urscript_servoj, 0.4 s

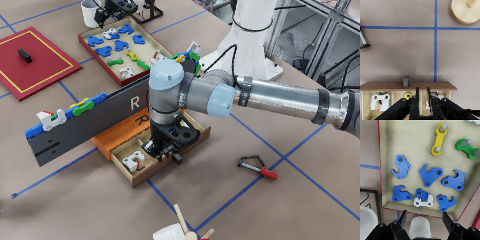R joints 26 -101 124 -88 100 -29, 289 -480 70, 3 -32 -95, 99 10 0, 88. L joints -43 -130 -84 -93 -118 212, 549 185 86, 0 0 -100, 100 0 0, 22. Camera 936 621 904, -47 -46 -75, -75 66 7
servoj([0.4468, -1.7601, 2.1587, -1.5399, 1.7421, -0.5033]) # right
rq_move(0) # right
servoj([-0.7459, -2.2732, -1.4675, -1.6294, -2.0608, 3.7051]) # left
rq_move(190) # left

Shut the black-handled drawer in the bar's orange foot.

servoj([-0.7713, -2.2597, -1.4523, -1.6499, -2.0765, 3.7264]) # left
rq_move(189) # left
